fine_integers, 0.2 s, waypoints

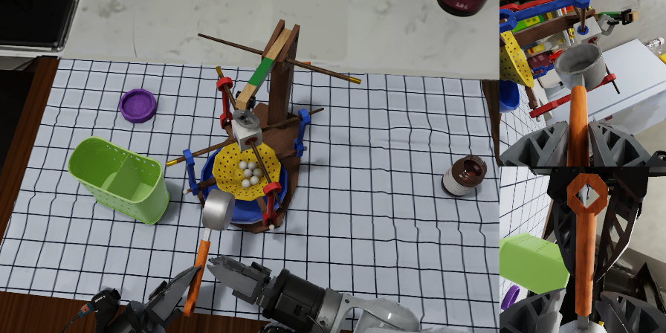R 237 46 146, 35 94 -2, -33 14 93, 30. L 221 77 137, 73 -65 21, -39 -15 91, 15. Camera 88 -12 806, 42 3 -91, 8 -100 0
23728,4581,14585,-80,19415,17854,2969,22059,7680,13749,14019,3316,10190,1493

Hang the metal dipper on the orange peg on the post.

24129,5212,14796,-105,19372,17837,3022,22062,7670,13743,14010,3319,10192,0
